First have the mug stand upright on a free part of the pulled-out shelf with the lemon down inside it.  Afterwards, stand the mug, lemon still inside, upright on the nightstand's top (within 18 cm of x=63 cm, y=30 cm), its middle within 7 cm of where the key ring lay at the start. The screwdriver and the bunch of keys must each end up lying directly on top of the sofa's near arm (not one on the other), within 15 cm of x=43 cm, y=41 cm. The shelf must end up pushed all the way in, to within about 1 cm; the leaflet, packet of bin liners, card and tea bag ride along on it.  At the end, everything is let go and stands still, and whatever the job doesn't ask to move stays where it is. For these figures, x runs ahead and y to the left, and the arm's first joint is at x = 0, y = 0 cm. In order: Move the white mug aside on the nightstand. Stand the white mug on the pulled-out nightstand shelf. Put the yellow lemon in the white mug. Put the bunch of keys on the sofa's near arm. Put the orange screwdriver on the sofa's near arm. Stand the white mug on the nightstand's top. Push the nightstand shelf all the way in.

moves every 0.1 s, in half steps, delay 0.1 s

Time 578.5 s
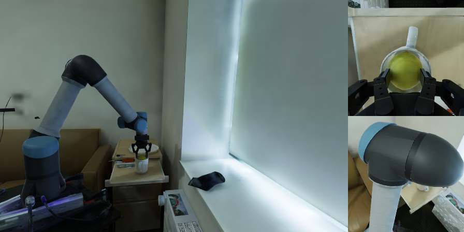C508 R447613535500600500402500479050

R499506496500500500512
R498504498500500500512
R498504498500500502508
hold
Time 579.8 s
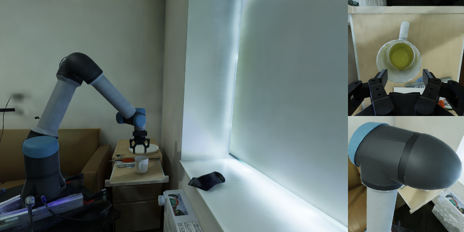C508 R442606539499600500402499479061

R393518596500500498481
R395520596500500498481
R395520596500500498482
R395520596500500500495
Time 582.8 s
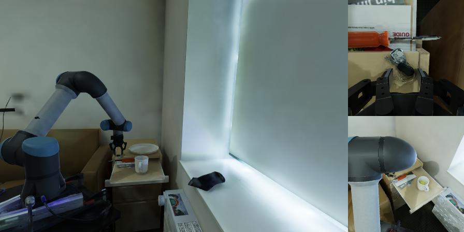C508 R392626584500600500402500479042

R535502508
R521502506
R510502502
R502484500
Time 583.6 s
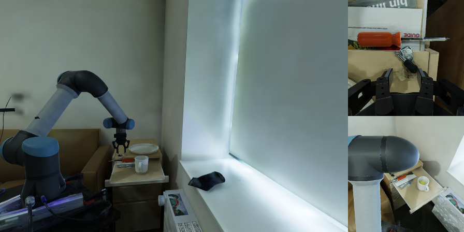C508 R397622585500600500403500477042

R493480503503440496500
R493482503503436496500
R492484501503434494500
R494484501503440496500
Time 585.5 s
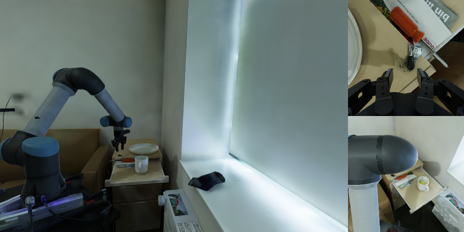C508 R394618585503600505448506415042

R494554497
R494542497
R496530497
R498516498
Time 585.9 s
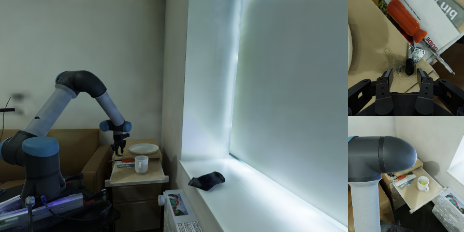C508 R393625585503600505450506414042

R498512498
R498506498
R498506500
R500506498498500502460
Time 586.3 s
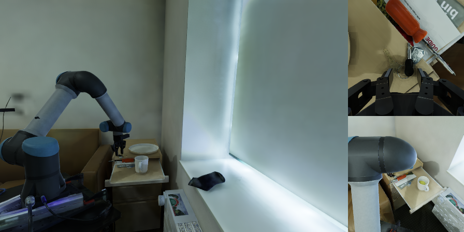C508 R393626585503600505450506414042

R500506498498500502460
R500504498500500502460
R500502502500500500471
R500486500500500500471
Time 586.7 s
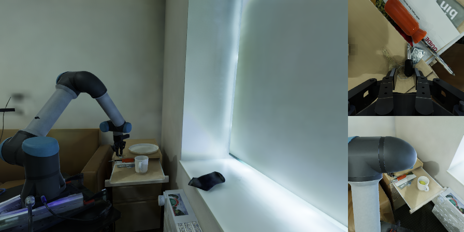C508 R393626585503600504450505414029

R500470500500500500471
R500440500
R500424502
R502428502
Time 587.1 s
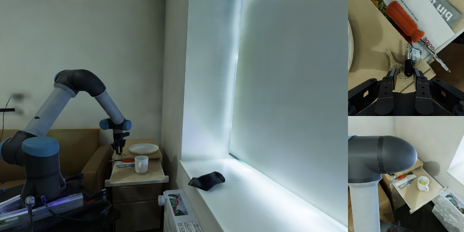C508 R393620585503600504450505413029

R502444502
R502470502
R501482504
R501494504
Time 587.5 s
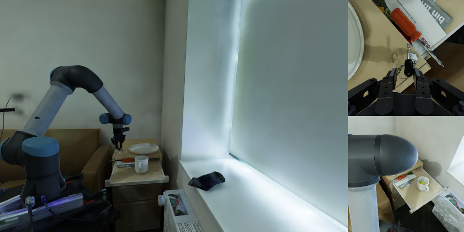C508 R393612584503600504450505413029

R502494502
R502494502
R502494502
R502496502
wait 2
R486498486
R472498471
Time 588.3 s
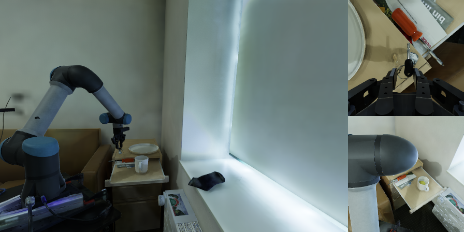C508 R393612585503600504450505414029

R441500440
R420500418
R401500397
R396500392
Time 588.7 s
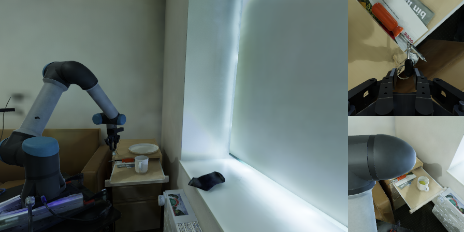C508 R382611574503600504450505414029

R394500390
R392500389
R402520407
R407538422
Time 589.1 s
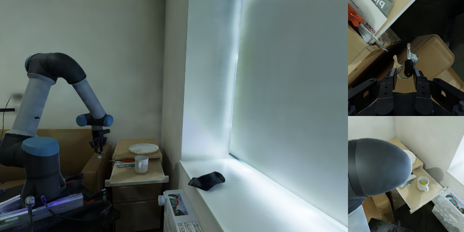C508 R363611554503600505450505414029

R433566463
R453580488
R472584510
R474572508
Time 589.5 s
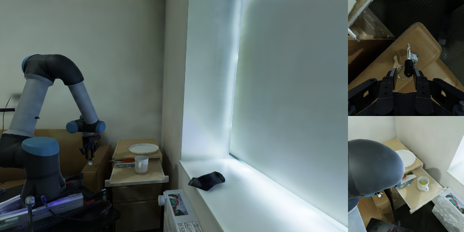C508 R351622548503600505450506414029

R480556509
R483546507
R489530504
R494520501
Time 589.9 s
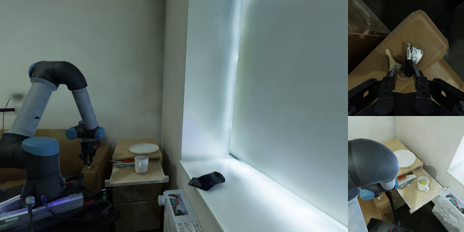C508 R348631550503600505450505414029

R498510500
R498506500
R498504500
R500504500
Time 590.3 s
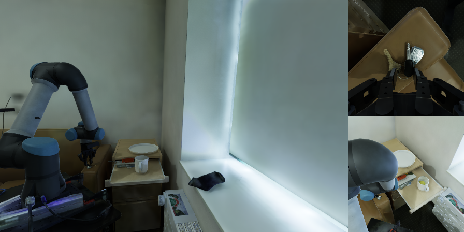C508 R347633550503600505450505414029

R500504500500500500514
R500500500500500500514
R500500498500500500514
R500500498500500500510
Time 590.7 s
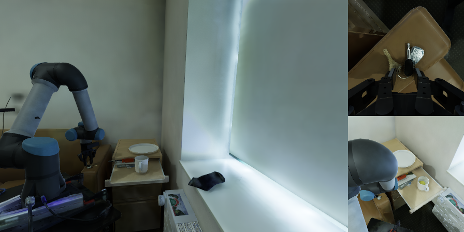C508 R347633550503600505450505414038

hold
hold
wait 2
R500484498
R500466500
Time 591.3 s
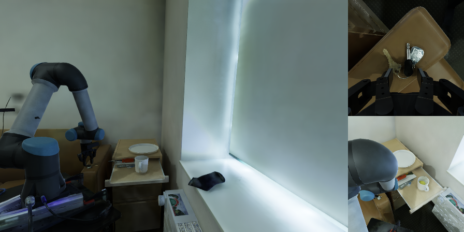C508 R347633550503600505450505414043

R513432504
R527410510500496500500
R571426526502476500500
R603458541502456500500
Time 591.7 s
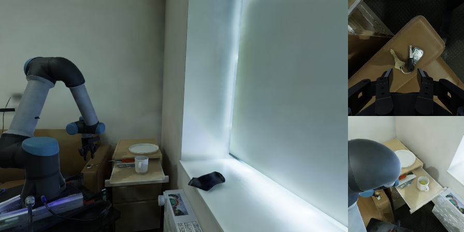C508 R351622551503600504452505412043

R630490550502444500471
R630496550502444500471
R632502548504444501472
R632504548504442501485
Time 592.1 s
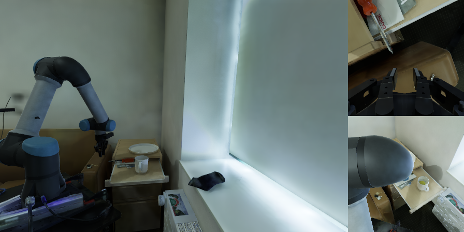C508 R369618558501600506479506403029

R622504544502446498500
R613504543502450498500
R582502532502466500500
R557504522502476500500
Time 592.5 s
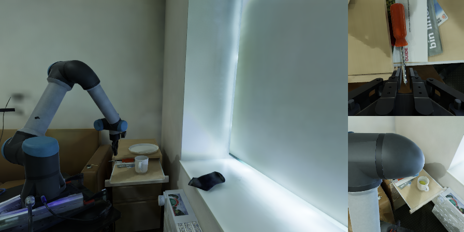C508 R394619567499600508516508402014

R525502508500490500500
R512502504
hold
hold
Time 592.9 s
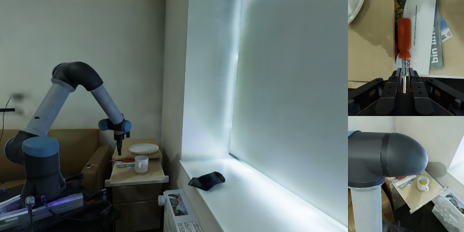C508 R399619568498600508523509403014

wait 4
R500514502
R502528502
R501550506
R499560506
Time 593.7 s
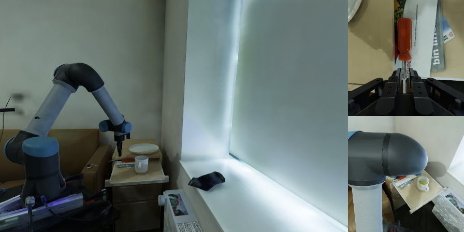C508 R399622569498600508523508403014

R499558506
R497546504
R497530504
R497518504
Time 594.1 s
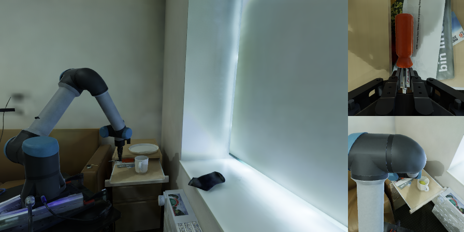C508 R399631569498600508523508403014

R500506502
R498502502
hold
hold
R498500500500500500486
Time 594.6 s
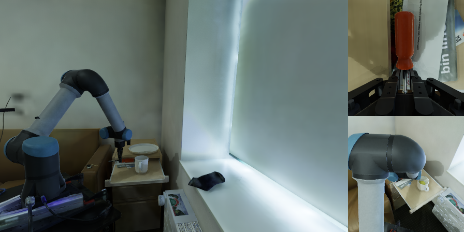C508 R399634570498600508523508403014

R498500500500500500486
R498500500500500500486
R500500500500500500493
R500486498500500500493
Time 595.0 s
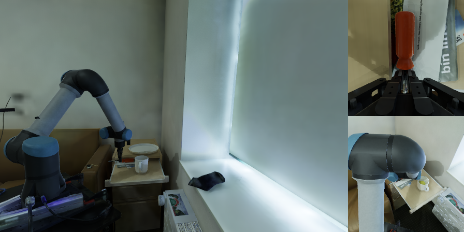C508 R399634570498600508523509403007

R500474498500500500493
R501452496
R501438494
R503440494
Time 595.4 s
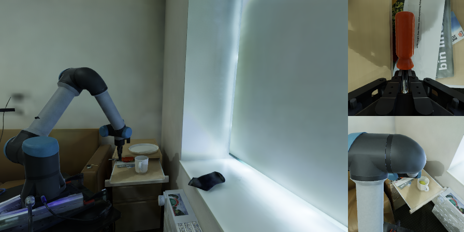C508 R399628569498600508523508403007

R503454496
R502478498
R502488498
R502494500
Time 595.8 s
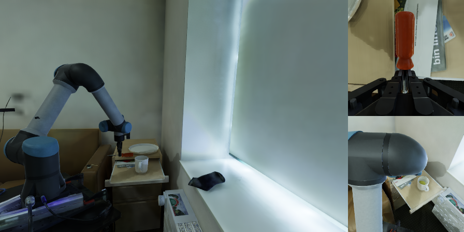C508 R399622569498600508523508403007

R502494500
R502494500
R502494500
R502496500
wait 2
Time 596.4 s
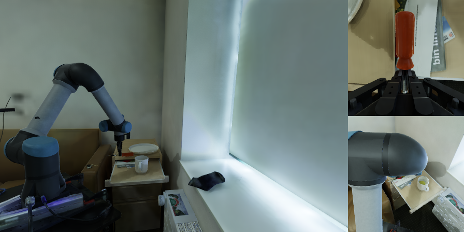C508 R399621569498600508523509403007

hold
R490494498500508502493
R483488495500518502493
R458478497500538500493
R441474501500550500493
R423480514500562500493
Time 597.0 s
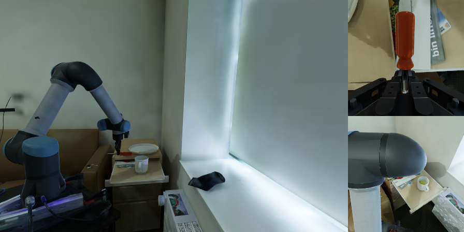C508 R395619568499600509508509401007

R419490523500566500493
R416498533500570500493
R417502537498570500493
R419506539498568500493
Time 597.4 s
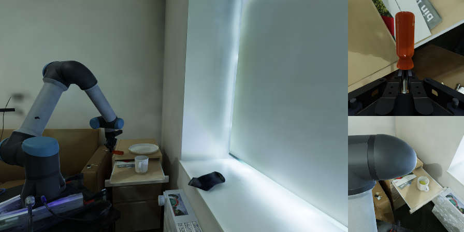C508 R380616573503600508467509406007

R419508539498568500493
R419506537500568500493
R419506539500568500493
R419508539500568500493
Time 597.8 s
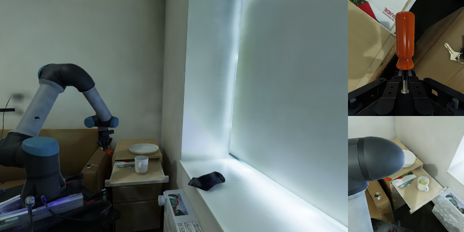C508 R368616579505600506434508425007

R419508539500568500493
R421518538500570500493
R423528536498568500493
R441560527498544500493
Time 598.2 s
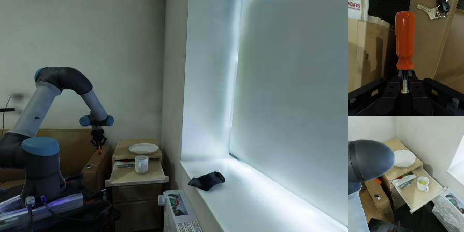C508 R351618587508600503407508465007

R458582520498520500493
R480578509
R491556505
R498530500
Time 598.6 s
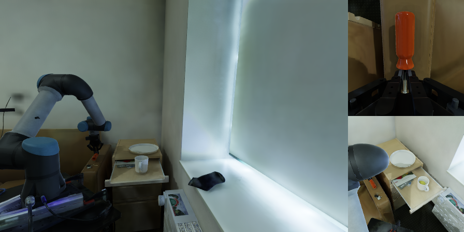C508 R345629590508600501403508479007

R498522500
R498512500
R498510500
R500508500
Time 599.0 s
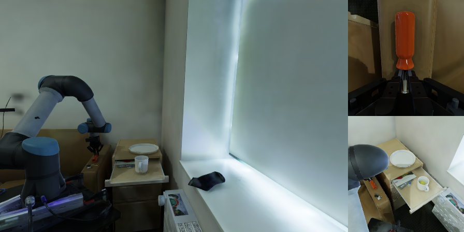C508 R345632590508600502403508479007

R498508500
R498506500500500498532
R500502500500500498532
R500502500500500500532
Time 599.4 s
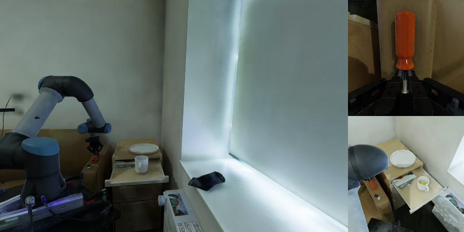C508 R344633590508600502403509479012

R500502500500500500522
R500502500500500500511
hold
hold
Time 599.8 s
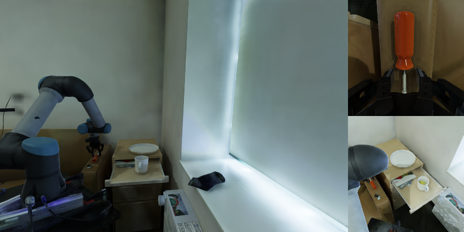C508 R344633590509600502403509479039

hold
R500482500
R500462500
R513422494500498500500
R526396490500496500500
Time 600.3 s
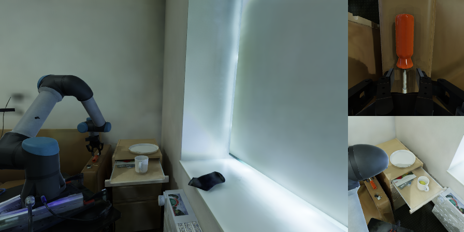C508 R344631590509600501403509479039

R568404471500474502500
R600432456497454504500
R629460442495440505492
R631464444493440503492
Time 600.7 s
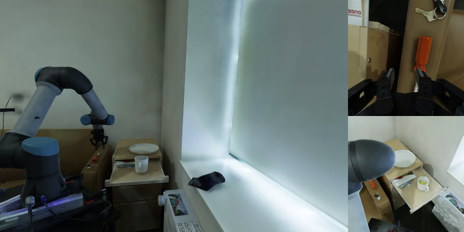C508 R358615584507600501408507461039

R631470440495440503492
R631468440495440503500
R631470440495440505500
R633470441493440503500
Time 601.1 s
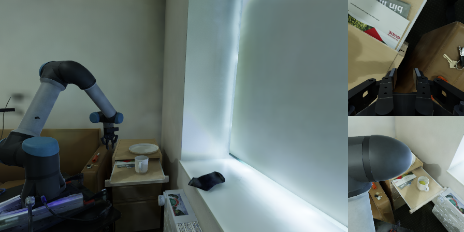C508 R382610574504600500429503429031

R631470440495440503500
R630470438495442503500
R630470438495442505500
R630472438493442503500
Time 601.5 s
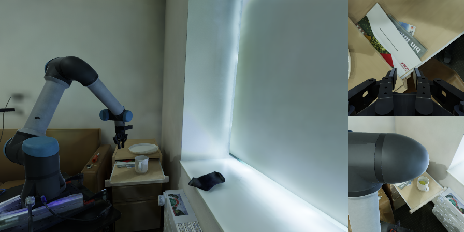C508 R406605563502600497461499408031

R631470440493440503500
R631470440495440503500
R624470445495444503500
R618472448495448503500
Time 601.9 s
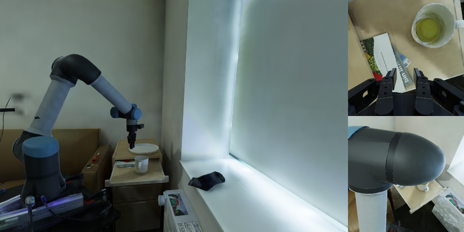C508 R429601552501600494497494400031

R587476464496462501500
R561482474498472502500
R526490488500488500500
R513494494
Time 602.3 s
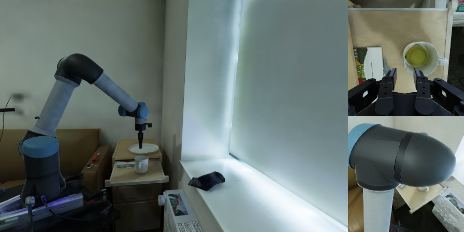C508 R443598546501600492519492402031

R502496498
R502496500
R500496500
R500496498
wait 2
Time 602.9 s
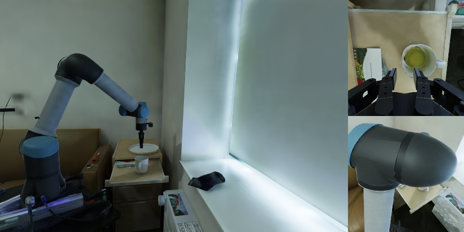C508 R445597545501600492522492403031

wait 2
R500516502
R500534502
R500568502
R500590502
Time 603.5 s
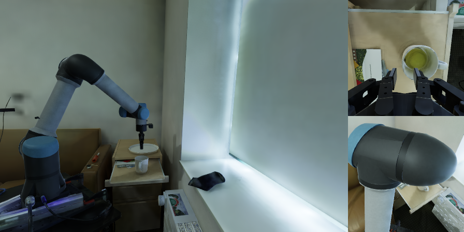C508 R445599546502600493521492403031

R498590500
R498574500
R496546499
R498532500
